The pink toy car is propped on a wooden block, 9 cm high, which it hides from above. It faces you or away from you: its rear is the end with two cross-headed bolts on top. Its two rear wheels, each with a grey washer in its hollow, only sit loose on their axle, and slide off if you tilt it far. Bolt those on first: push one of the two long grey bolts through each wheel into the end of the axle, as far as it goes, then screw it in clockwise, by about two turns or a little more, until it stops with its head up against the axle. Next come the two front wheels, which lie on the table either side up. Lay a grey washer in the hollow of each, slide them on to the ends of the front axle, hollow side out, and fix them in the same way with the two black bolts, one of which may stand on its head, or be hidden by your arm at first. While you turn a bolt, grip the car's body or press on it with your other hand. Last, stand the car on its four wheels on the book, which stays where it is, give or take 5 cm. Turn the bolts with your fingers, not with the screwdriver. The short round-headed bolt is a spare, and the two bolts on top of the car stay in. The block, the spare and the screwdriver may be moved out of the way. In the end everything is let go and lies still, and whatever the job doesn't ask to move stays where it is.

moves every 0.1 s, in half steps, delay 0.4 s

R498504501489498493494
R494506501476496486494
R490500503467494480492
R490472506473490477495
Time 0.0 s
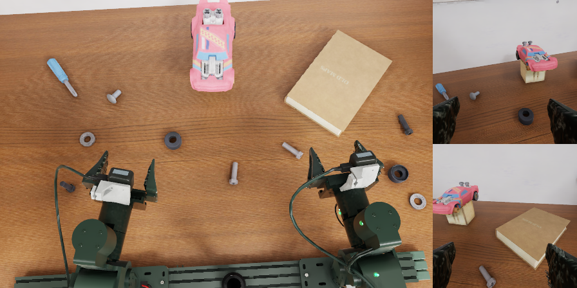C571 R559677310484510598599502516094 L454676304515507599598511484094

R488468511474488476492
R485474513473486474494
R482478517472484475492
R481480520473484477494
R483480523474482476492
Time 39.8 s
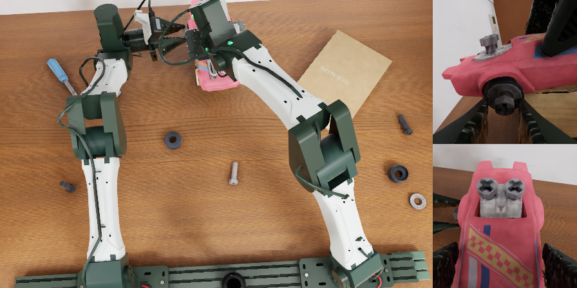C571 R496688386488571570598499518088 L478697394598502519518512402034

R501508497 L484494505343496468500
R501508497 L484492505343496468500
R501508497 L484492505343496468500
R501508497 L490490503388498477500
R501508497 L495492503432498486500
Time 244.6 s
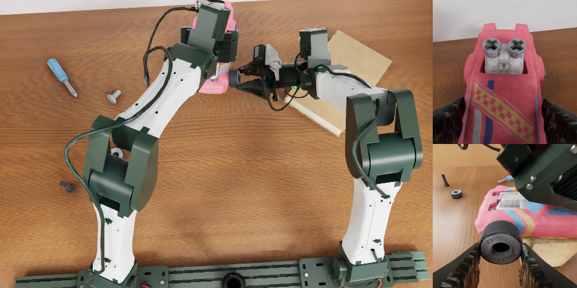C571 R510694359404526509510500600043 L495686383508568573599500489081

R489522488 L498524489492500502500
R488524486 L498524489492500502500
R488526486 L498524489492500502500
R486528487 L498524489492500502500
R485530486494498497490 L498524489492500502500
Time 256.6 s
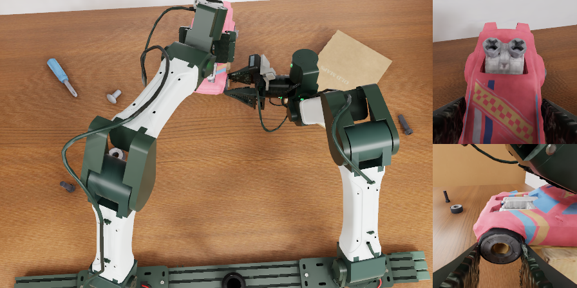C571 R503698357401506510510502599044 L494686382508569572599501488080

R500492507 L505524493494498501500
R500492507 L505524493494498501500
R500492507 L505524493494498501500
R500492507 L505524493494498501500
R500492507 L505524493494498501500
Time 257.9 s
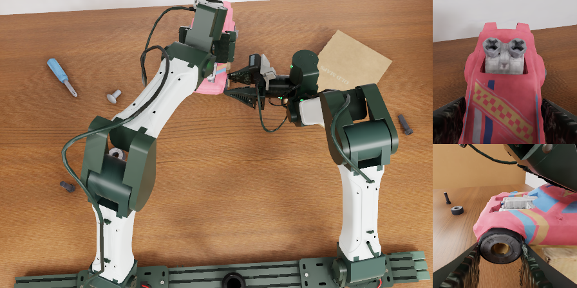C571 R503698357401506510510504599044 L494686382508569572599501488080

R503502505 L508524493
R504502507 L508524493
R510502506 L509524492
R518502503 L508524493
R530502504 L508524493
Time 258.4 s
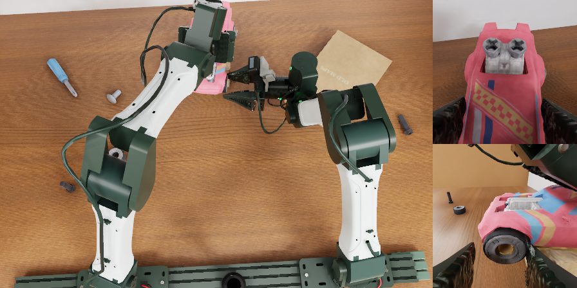C571 R502698356400504507508501600054 L493686382508569572599501489080

R542502501 L508524493
R551502508499508498500 L509524492
R558502513499510498500 L508524493
R566498518500512500500 L508524493
R571492524503514501500 L508524493
R569492523502514499500 L508524493
R562492520502512499500 L508524493
R550492515502510499500 L508524493
R547486514504510500500 L508524493
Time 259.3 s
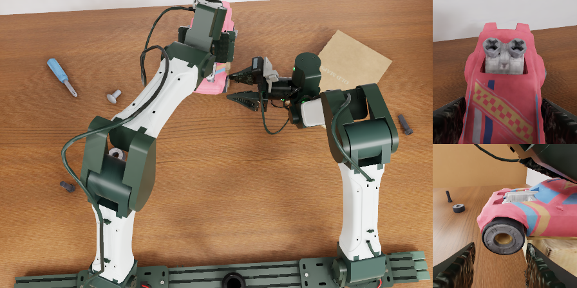C571 R505699357401505510510503599054 L493686382508569572599501489080

R549484513504510500500 L509524492
R553482516504510500500 L508524493
R554478517505510501500 L508524493
R551476517507510500500 L508524493
R546476512505510501500 L508524493
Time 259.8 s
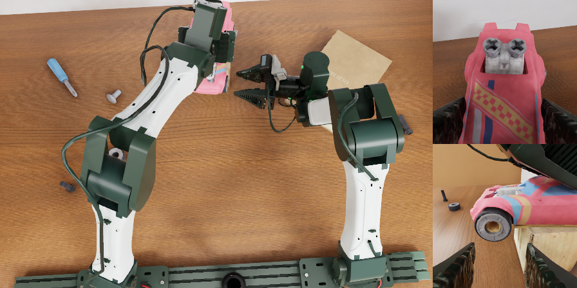C571 R509700359401505513513503599054 L493686382508569572599501489080

R541478511504508500500 L509524492
R538480510503508501500 L508524493
R538480510503508501500 L508524493
R538478510504508500500 L508524493
R538480510503508501500 L509524492
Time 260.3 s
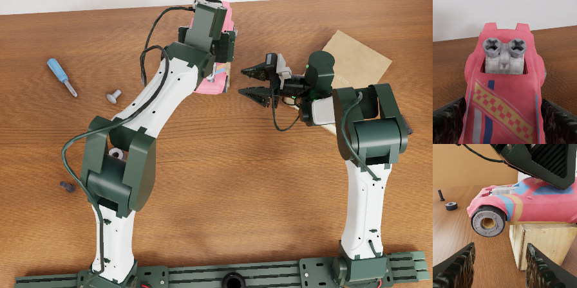C571 R512699360401505515515502599054 L493686382508569572599501489080

R532480507504506500500 L508524493
R515486503 L508524493
R503494498 L508524493
R501500497 L508524493
L509524492
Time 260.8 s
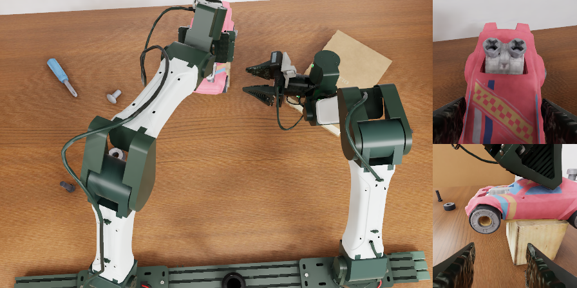C571 R516698362402505518518502598054 L493686382508569572599501489080

L508524493
L508524493
L508524493
L506508494497500499500
L502494496501500497500
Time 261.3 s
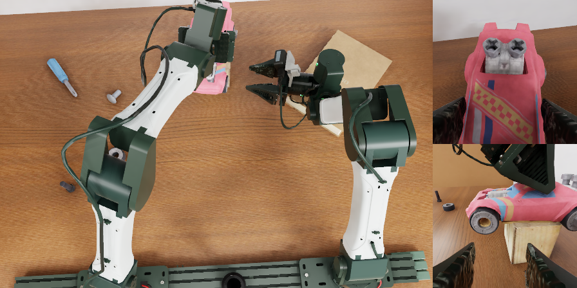C571 R517697362402505519519501598054 L493686382508569572599501489080

L502492496501500497508
L504492495
L504490495501500497514
L504490495
L504482500
L503470505508498498492
L504462507510498497495
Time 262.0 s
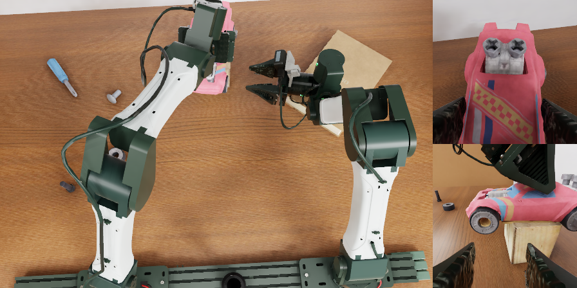C571 R517697361402505519519500598054 L493687382508570571599500489086

L502458508510498497500
L503448505511498496504
L504436507513498495500
L503418505518498494500
L502398503521498492500
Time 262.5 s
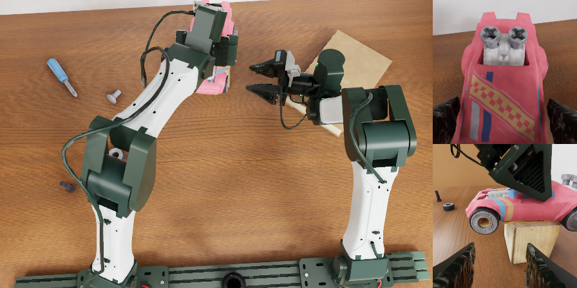C571 R517697362402505519519500598054 L493689381508571570599500488093

L501370502526498489500
L499344503532498488500
L503346512534498487500
L503356517535498489500
L499358514533496490500
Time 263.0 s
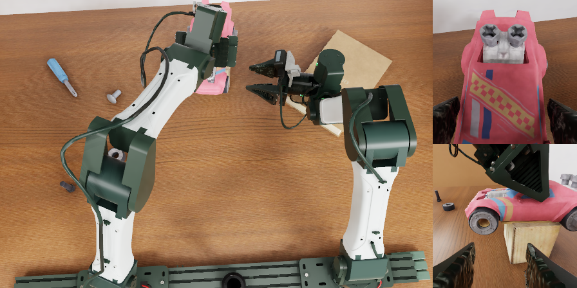C571 R517697362402505519519500598054 L493689379508572568599500488093

L498352513535496489500
L498354513535496489500
L471356503533488490500
L443364494531480489500
L437370495531478489500
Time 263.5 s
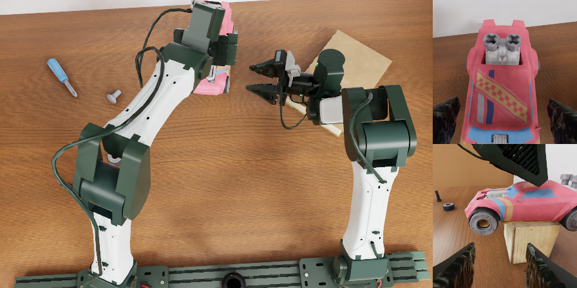C571 R517697362402505519519500598054 L493683378510571570599498487093

L423376494530472492500
L408388493528468493500
L399396489527464494500
L421396499529470495500
L424396496529470495500
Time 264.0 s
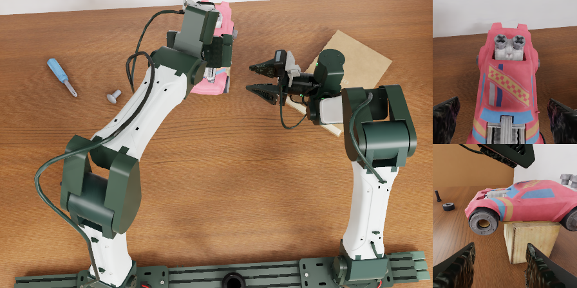C571 R517697362402505519519500598054 L489678373509570571599497491093

L420404489528468496500
L407406482528464496500
L424400496530470496500
L426404492531470498500
L422410485530468499500
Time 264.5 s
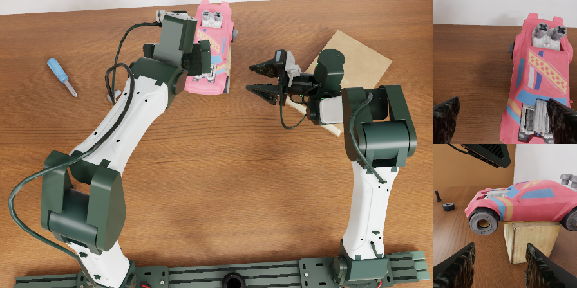C571 R517697362402505519519500598054 L476679367499572570600497504093

L411416478530464499500
L427408494531470498500
L428410491531470498487
L426416483530468499487
L415422473529464502493
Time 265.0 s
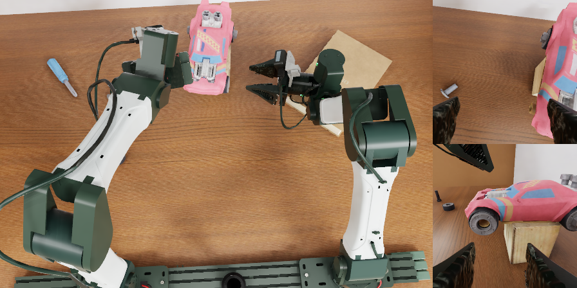C571 R517697362402505519519500598054 L462682358487574567598499521093

L431416489531470501500
L434420485532470503490
L430426478530470504491
L419432468530466504500
L435422487532470503500
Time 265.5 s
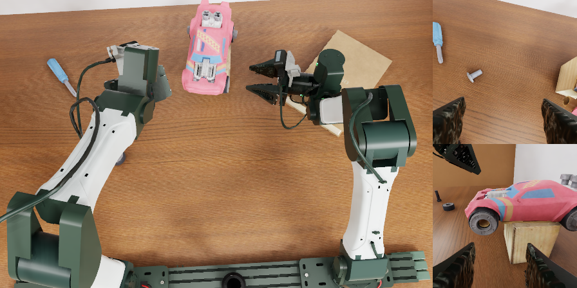C571 R517697362402505519519500598054 L452684350478574564594499533081

L438426485530470504490
L436432477531470505490
L423442463529466506495
L439432482529472506500
L440434484532470507490
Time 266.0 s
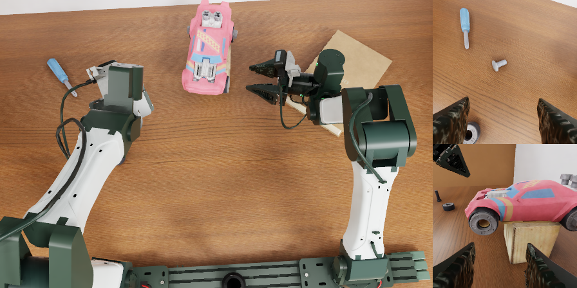C571 R517697362402505519519500598054 L442687341470575559589501545070

L439440475530470508490
L430448459528464509495
L443438482530472508500
L445440481530470508490
L443448473528470509490
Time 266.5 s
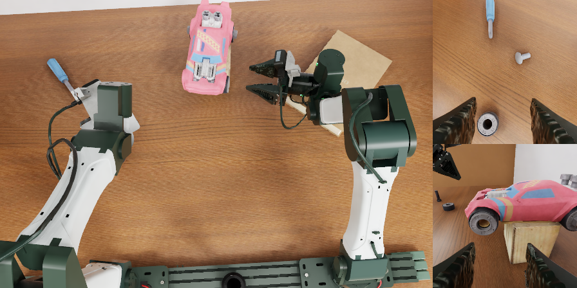C571 R517697362402505519519500598054 L434691330461575554583502556056

L438456460529466511500
L449448479529472511500
L449448479529472511491
L447452473529470511491
L441462458529466514495
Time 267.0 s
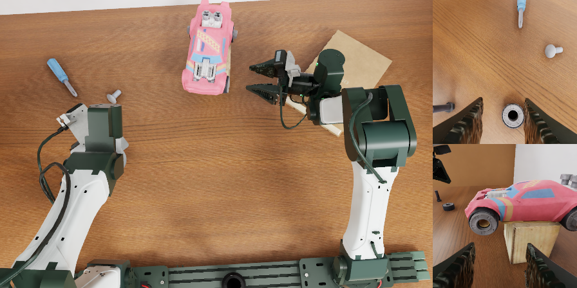C571 R517697362402505519519500598054 L425696317452575546573505568044

L451454480529472514500
L453454483529472514500
L456452484529474514500
L456456479529472514500
L458454487527476515500
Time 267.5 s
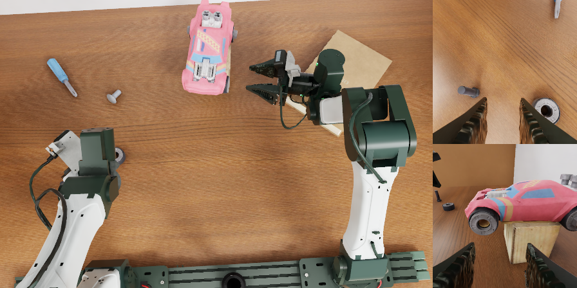C571 R517697362402505519519500598054 L419700306446574540564506576036

L462452494527478515500
L464450502527480515500
L466448506527482515500
L468448509527482515500
L469448511527484515500
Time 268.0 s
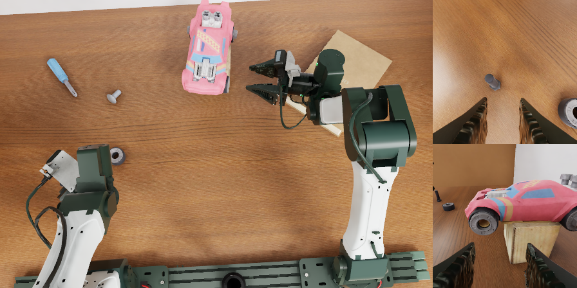C571 R517697362402505519519500598054 L416704296441573534556507583035

L470448513527484515500
L470446513527484515500
L471446517527486515500
L471444521529486514500
L473442525526488513500
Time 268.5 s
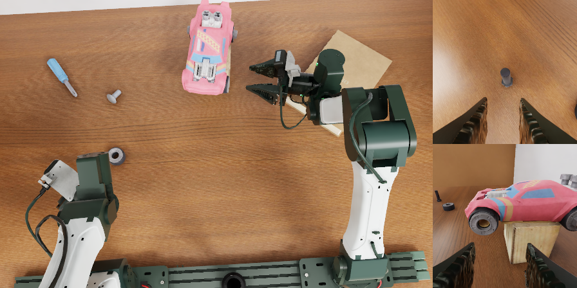C571 R517697362402505519519500598054 L414706292438573530551508585035

L475440528527490515500
L475440528527490515500
L475440528526490513500
L476440530526490513500
L480448525522492510500
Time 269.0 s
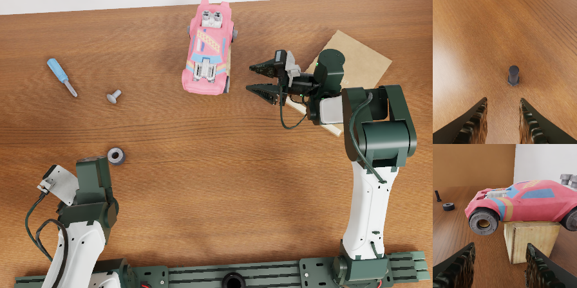C571 R517697362402505519519500598054 L413707290437572529549508586035

L485458522517494509500
L491468517512496505500
L497482511505498501500
L500492507
hold
hold
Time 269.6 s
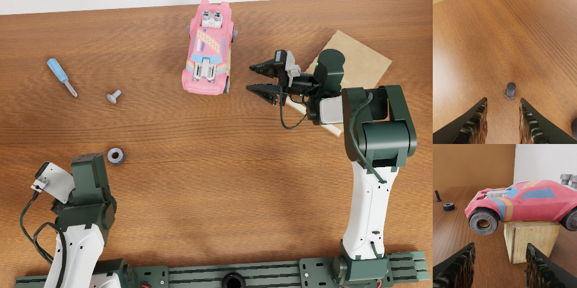C571 R517697362402505519519500598054 L411701293432566533546502589035

hold
R483502491498494501486 L497520506
R468502481498490504486 L493536511
R456504472499486505475 L488554511
R447512464491482505482 L490576499489504497500
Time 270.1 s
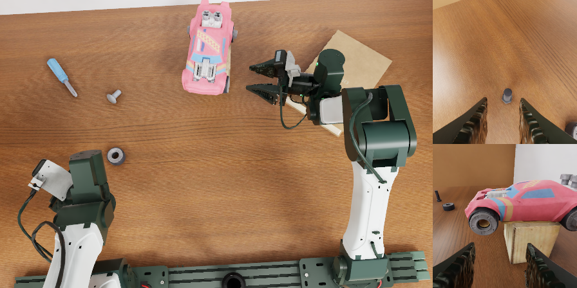C571 R517697362402505519519500598054 L410699294432564534545501589035

R459524468529484497491 L493576488485508497500
R475530477573490490500 L499568482482508497500
R489534485612494486500 L502558483485508497500
R491534489633494483500 L500556484486508496500
R491532492647494482500 L505548481486508496500
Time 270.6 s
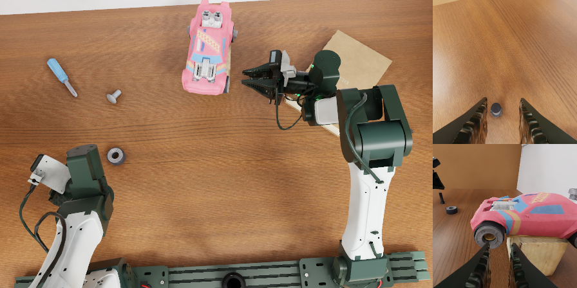C571 R512693359401502514514494599023 L406703299430561536542495591035

R491532492651494482500 L509538479485508495500
R491532492653494481500 L511530480486508496500
R491534492653494481500 L510526481489508497500
R491534492609494485500 L511526482489506497500
R491534492564494491500 L511526482489506497500
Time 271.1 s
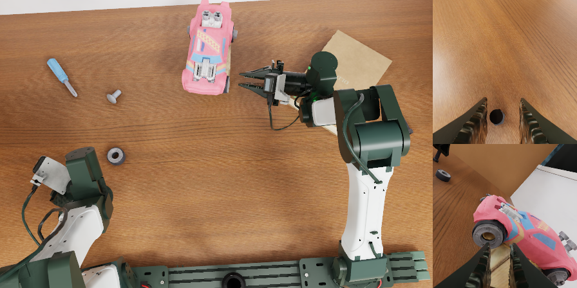C571 R511693358401501513508430571023 L404709300430562535542497590035

R491532492529496495500 L510520485492506498500
R491532492511496498500 L507512492495504499500
R491532492 L503504498
R491534492496496498500 L501500502
R491528492495496499500 L501500502500500500472
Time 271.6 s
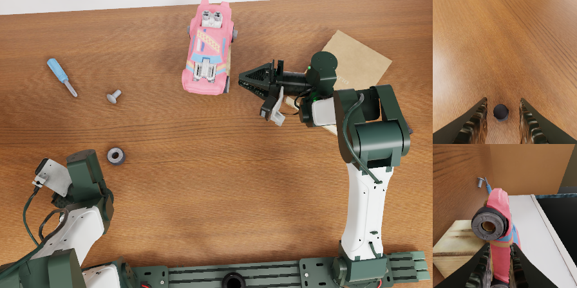C571 R511693358401501512499400505023 L405712298431564534544499590035

R493512495 L500500500500500500472
R496506498 L500498500500500500489
hold
hold
hold
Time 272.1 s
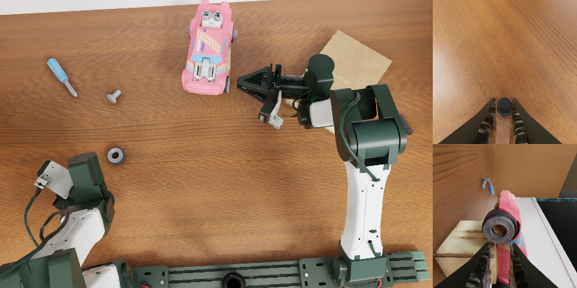C571 R510697356401502511498400501023 L405713297432565534545501589011

L499484505508500502500
L497468511515500503500
L496456516521500504500
L496458514519500505500
L497464511516500504500
L498472508513500502500
